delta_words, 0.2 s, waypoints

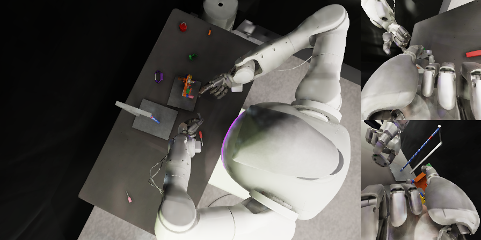R 105 916 209, -74 -7 -66, 4 -100 6, 49, tips -58 -57 202, -55 -115 202, -29 -70 100, -9 -76 95, 8 -85 85. L 100 970 90, 82 34 46, -40 91 4, 27, tips -46 79 194, -45 115 194, -23 78 97, -4 79 90, 17 85 83. Camera 1089, 0 100 9, 100 0 0

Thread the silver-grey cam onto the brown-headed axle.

R right 3 down 5 near 7 tipaway 2 ccw 4 open 2 L right 0 close 27i500500500m500500500
